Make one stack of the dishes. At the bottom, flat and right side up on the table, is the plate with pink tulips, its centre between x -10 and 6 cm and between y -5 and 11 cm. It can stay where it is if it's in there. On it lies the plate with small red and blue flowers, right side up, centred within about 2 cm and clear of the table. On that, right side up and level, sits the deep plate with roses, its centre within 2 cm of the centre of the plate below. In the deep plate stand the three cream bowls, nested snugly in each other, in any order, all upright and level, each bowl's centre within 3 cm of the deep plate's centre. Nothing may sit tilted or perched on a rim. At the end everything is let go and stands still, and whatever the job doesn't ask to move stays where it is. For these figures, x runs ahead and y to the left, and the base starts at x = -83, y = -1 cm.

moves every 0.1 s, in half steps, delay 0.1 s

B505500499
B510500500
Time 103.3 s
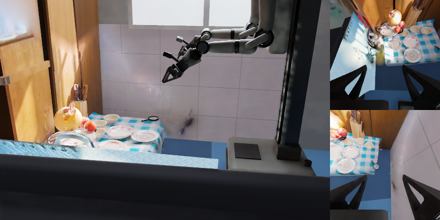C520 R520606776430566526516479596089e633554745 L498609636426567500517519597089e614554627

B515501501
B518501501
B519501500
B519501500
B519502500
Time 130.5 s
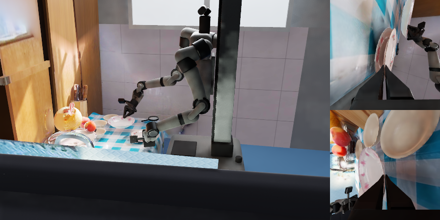C520 R429704751448567447513568572004e521626752 L472709683482542589492409541002e546640635

L499490506485500496512
L498492502475498496510
L502500498469498495500
R516494485500494500496 L505506493467498493500
R532490471500488500496 L506508489469498493500
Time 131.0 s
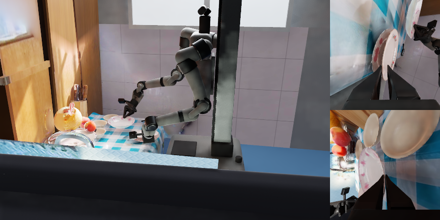C520 R429702749449566446511568573004e525628752 L471708683484562577488422561013e548641641

R548492456498482500496 L505502481479498495500e508500511
R563502448497480496496 L506500475487498496500e507498491
R563502450497480496496 L510502470490500498500
R557500451498480498496 L508496471498500500500
R555498449498480500496 L508490471504502499500
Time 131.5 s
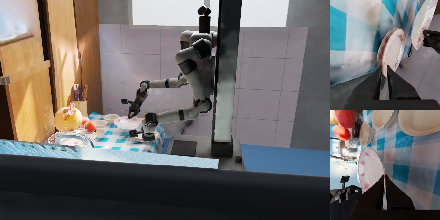C520 R442701737459567438499568573004e535633752 L472707679485567573487426566013e549641641

R559498447498480500496 L511490468508504499500
R539502466498488498496 L509494478e502490459
R542506467497488496496 L503490469508504501500e495484442
R548502458498484498496 L505488453512506500500
R557498447498480500496 L506484446516508502500
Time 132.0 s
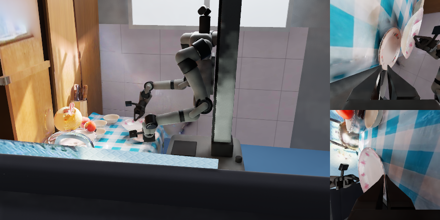C520 R451700729466567433490568573004e542635753 L473704674488559580490419558013e548638631

R555504449498482498496 L503482441514508502500
R547506461497486496496 L501482439512506502500
R533502477498490498496 L500484445510506502500e479458428
R523498480498492500496 L502488457510504500500e479460440
R516498483498494500496 L503494467
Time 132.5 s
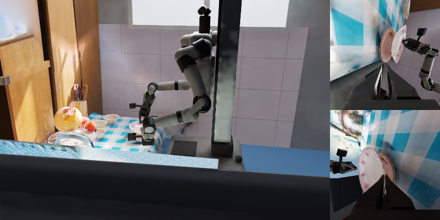C520 R460700720474566429483569571004e548636754 L473699662491547588495412547013e544631615

R510500488 L500494472504502499500
R508502497 L501492480506502501500
R504500499 L500498476504502501500
L501500478502502500500
L503500479502504500500
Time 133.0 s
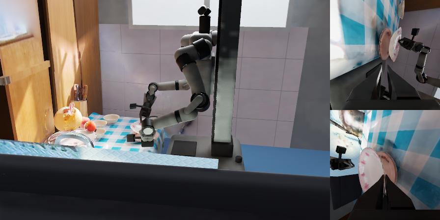C520 R461701719475566429482569570004e549636755 L473697658493542591496409542013e541626609

L501498480
L501500480500502500500
L502502486
L502506490
L501506494
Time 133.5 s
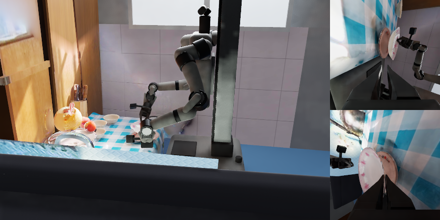C520 R462701719475565428482569570004e549636755 L473696655494539592497408539013e539624607

L501506496
L503504495
L503504495
L501504496
L501502496
hold
R499512496499500496496
R497524492
R497520492
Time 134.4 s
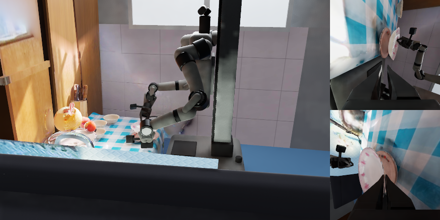C520 R463704719477566428484570570004e548636755 L473696655494540591497408540013e539624607

R489510494500500500496
R483504496
R487508496
R491506497
R491504495
